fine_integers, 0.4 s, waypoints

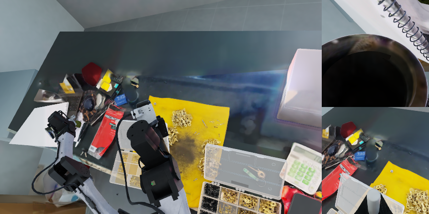R 428 167 346, 57 68 -46, 62 -72 -30, 5. L 279 849 103, -28 90 -34, -56 -44 -71, 71. Camera 322 -140 875, 25 43 -87, 30 -89 -35
42821,16745,34629,-21889,-5939,-11350,539,27897,84869,10339,-19309,4164,6778,7113

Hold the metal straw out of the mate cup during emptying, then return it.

42809,16739,34624,-21894,-5941,-11344,0,27418,84150,10048,-19478,4446,7717,2995
